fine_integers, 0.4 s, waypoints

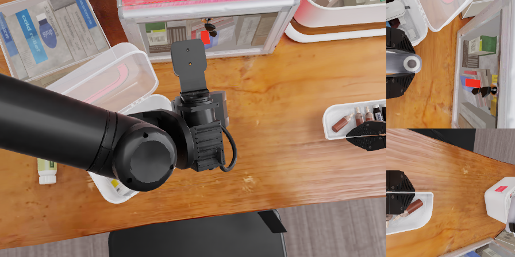R 278 -363 86, 13 65 -75, 98 0 17, 2. L 376 -28 152, 35 3 -94, 3 -100 -2, 35. Camera 197 -3 840, 18 -2 -98, -12 -99 0
27760,-36272,8636,-18008,-19174,-8544,226,37578,-2837,15206,-30641,-339,-5571,3498

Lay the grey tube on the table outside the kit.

27746,-36356,8579,-17987,-19174,-8555,0,39239,-10875,9367,-30966,3292,-5790,2029
